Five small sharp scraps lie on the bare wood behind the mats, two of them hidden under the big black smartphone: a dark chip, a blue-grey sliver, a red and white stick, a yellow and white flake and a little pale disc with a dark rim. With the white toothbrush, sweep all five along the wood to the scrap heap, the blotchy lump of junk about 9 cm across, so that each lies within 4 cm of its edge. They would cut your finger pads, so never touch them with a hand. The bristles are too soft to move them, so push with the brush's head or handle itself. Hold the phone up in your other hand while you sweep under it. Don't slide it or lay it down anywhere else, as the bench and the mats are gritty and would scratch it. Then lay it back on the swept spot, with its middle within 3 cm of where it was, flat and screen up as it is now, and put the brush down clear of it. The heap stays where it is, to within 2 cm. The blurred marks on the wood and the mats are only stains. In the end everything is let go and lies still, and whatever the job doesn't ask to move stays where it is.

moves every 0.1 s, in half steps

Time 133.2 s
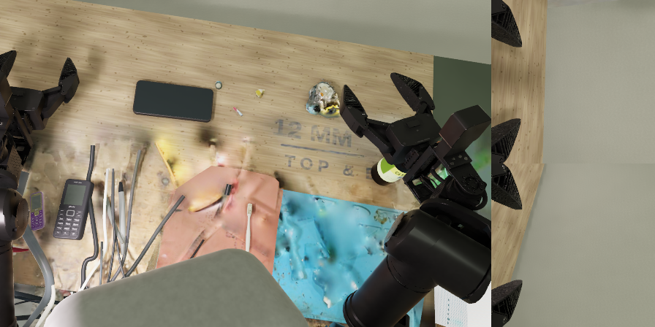C571 R581655344467527590594501534093e579683226 L438692360506528596600498495093e439685215

R502500500e502500498
R506500499501500496500e511498492
R514500498502502490500e522496485
R520500497504502483500e535494475
R522496497505502481500e546490469
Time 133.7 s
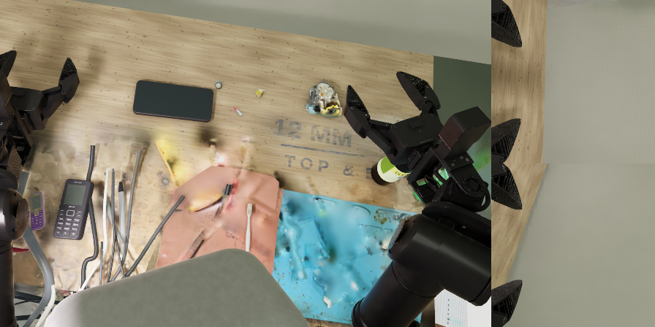C571 R584654344470527591594493533093e585682223 L438692360506528596600498495093e439685215

R523494494505502479500e555484463
R519492493506500475500e563478458
R511486494508498473500e570472453
R503482491510496474500e573462451
R491476491511494476500e577452450
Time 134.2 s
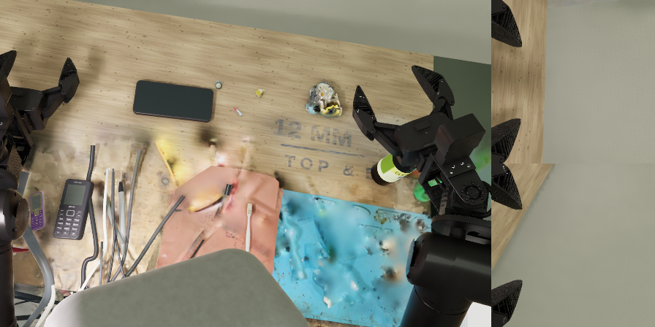C571 R586649343474524593589470533093e601675212 L438692360506528596600498495093e439685215

R476476489511492478500e582442453
R460472488511488482500e583432457
R447478484510486488500e581422464
R435478481509486493500e579414472
R422486477506484499500e575406487
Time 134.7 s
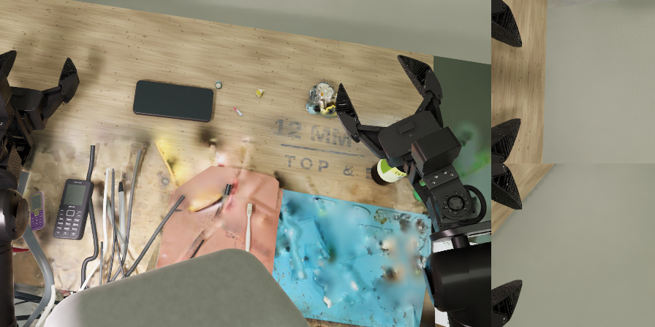C571 R575641340468517593583457537093e620658204 L438692360506528596600498495093e439685215

R413488475503484504500e569400500
R413500471496486511500e563398515
R408506469491488518500e555398528
R414520468483494521500e545402542
R420534467477498522500e535406555
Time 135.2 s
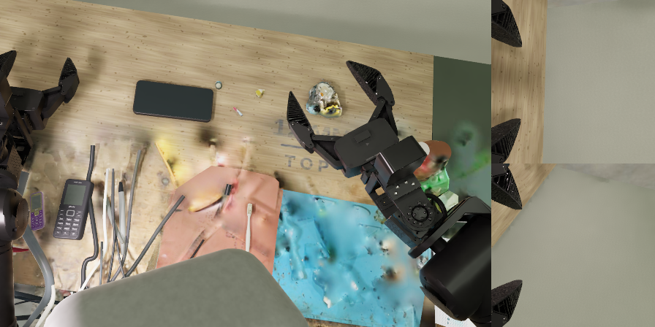C571 R551639333457515589585473546093e636631211 L438692360506528596600498495093e439685215

R428546466471502525500e526414567
R436564467465506523500e516426577
R446580464459510520500e505438584
R455594458452514517500e495450590
R464606449449518512500e488464593
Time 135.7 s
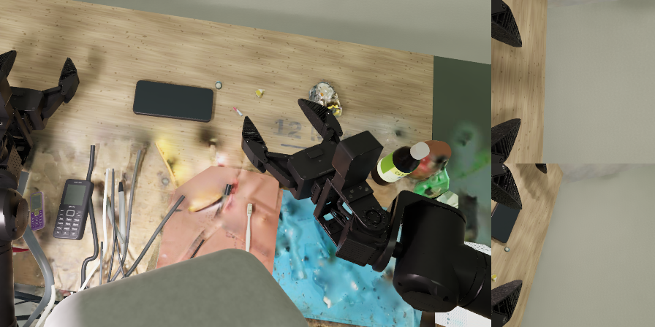C571 R538657324462537584592507539093e638614231 L438692360506528596600498495093e439685215

R473614439448520506500e479478592
R481620426446520502500e475488589
R489620415445520496500e470500583
R496616406448520490500e465510580
R501602401452516487500e462516572
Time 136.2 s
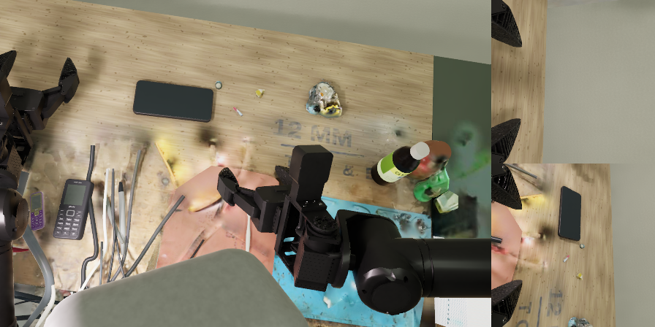C571 R536686304480574564598516512093e631612252 L438692360506528596600498495093e439685215

R505592396453514485500e464518560
R511576399457512484500e466522554
R510562405463508485500e468522543
R514546419469508484500e471522535
R512536429476506487500e476522528
